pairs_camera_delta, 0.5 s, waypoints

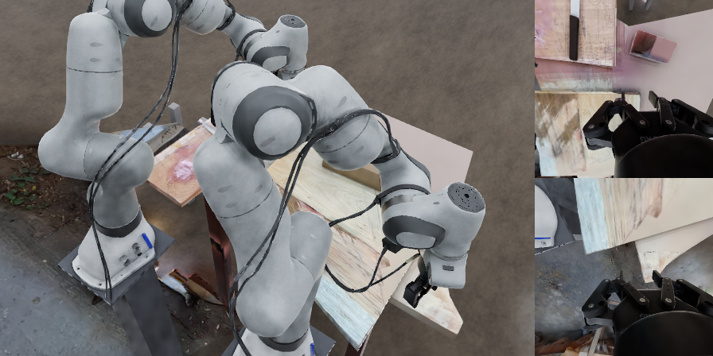R 354 266 1132, 0 68 73, 79 -45 42, 67. L 67 -185 1549, 0 65 76, 58 -62 53, 56. Camera 1149, 0 -65 -76

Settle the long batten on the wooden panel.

R: position x=+16 y=-35 z=-36 rotation rx=+2.3 ry=-0.6 rz=-0.5 grip=+21 | L: position x=+6 y=-43 z=-39 rotation rx=+0.0 ry=-21.0 rz=-24.2 grip=+21
